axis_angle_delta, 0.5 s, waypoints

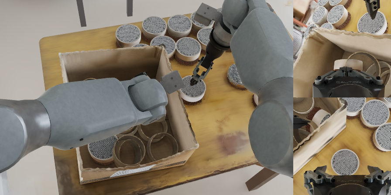R 708 -205 120, 8 14 -99, 86 -50 0, 101. L 674 -47 103, 64 -7 -77, -69 -49 -53, 3. Camera 169 3 870, 51 -5 -86, -1 -100 6

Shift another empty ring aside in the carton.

right position: 0.0 0.0 0.0; rotation: 0.83 0.21 -0.52 0.1
left position: -1.6 0.2 3.4; rotation: -0.47 0.88 -0.04 2.7; gripper: 0.0
